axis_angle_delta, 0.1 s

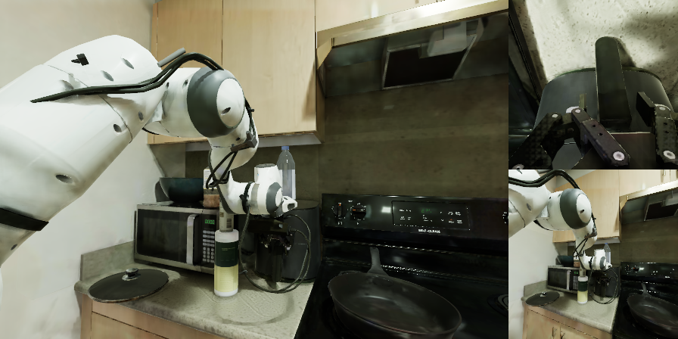R 787 -13 132, 40 2 -92, -6 100 -1, 61. Camera -33 -312 394, 90 44 5, 44 -90 1

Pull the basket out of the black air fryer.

position: 0.3 -0.1 0.0; rotation: -0.39 -0.75 -0.54 1.0; gripper: 1.9
